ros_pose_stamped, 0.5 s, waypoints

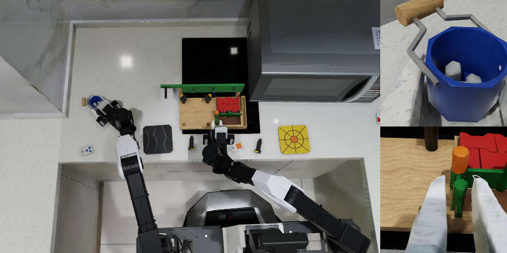R 443 107 70, 96 -2 -26, -2 -100 -1, 22. L 555 576 22, 67 72 -17, 73 -68 0, 50. Camera 59 219 1336, 28 -1 -96, -3 -100 0
right_pose: {position: {x: 0.4432, y: 0.1067, z: 0.0705}, orientation: {x: 0.795, y: -0.013, z: 0.606, w: 0.002}}
right_gripper: {position: 0.0221}
left_pose: {position: {x: 0.5546, y: 0.5760, z: 0.0216}, orientation: {x: -0.700, y: -0.305, z: -0.592, w: 0.257}}
left_gripper: {position: 0.0499}

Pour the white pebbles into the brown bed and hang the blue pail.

right_pose: {position: {x: 0.4324, y: 0.0770, z: 0.1005}, orientation: {x: 0.793, y: -0.016, z: 0.609, w: 0.000}}
right_gripper: {position: 0.0769}
left_pose: {position: {x: 0.5493, y: 0.5662, z: 0.0566}, orientation: {x: -0.704, y: -0.301, z: -0.591, w: 0.254}}
left_gripper: {position: 0.0075}
